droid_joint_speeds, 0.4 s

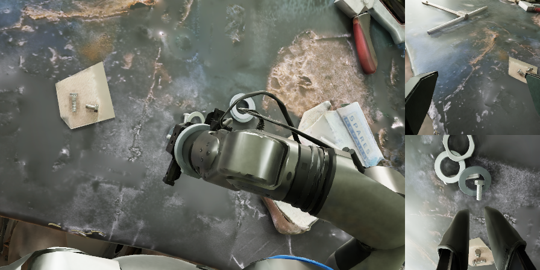R joints -141 -22 95 -4 -54 -70 12, 205 32 51, 25 -1 -97, -97 3 -25, 15. L joints 26 54 82 -6 -40 43 -85, 162 341 136, 83 -48 -28, -49 -87 4, 82. Camera 72 245 705, 21 -34 -92, 27 -88 39

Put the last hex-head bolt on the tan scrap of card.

[0.24, 0.11, 0.14, -0.05, -0.05, 0.22, 0.20, 0.83, 0.00, 0.00, 0.00, 0.00, 0.00, 0.00, 0.00, 0.00]
